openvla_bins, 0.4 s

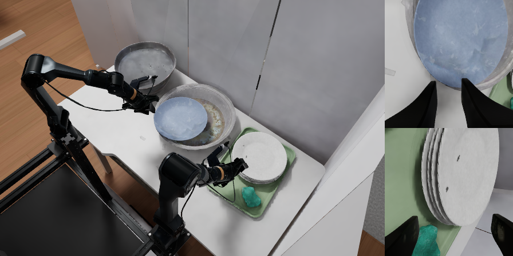R 182 171 1207, 67 3 74, 59 -63 -51, 78. L -174 -72 1258, 45 39 80, 89 -18 -42, 25. Camera 1198, 0 -55 -83

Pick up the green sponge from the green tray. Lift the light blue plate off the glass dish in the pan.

143 147 119 109 89 154 200 125 138 152 113 111 100 61
